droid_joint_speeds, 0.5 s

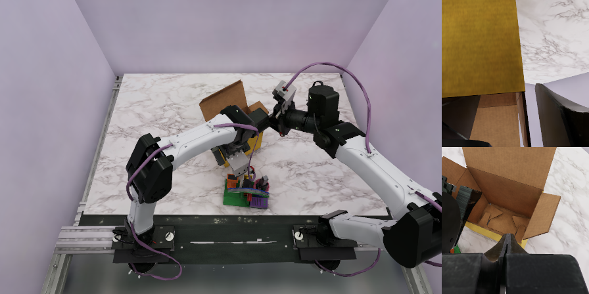R joints 20 71 55 -12 -31 -15, 322 -103 238, 54 74 -41, 81 -59 0, 0. L joints -54 114 100 -75 -22 95, 308 49 151, 31 19 -93, -52 86 1, 68. Camera -107 49 848, 48 -1 -88, -1 -100 0

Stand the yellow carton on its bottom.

[0.00, 0.00, 0.00, 0.00, 0.00, 0.00, 1.00, 0.00, 0.00, 0.00, 0.00, 0.00, 0.00, 0.22]
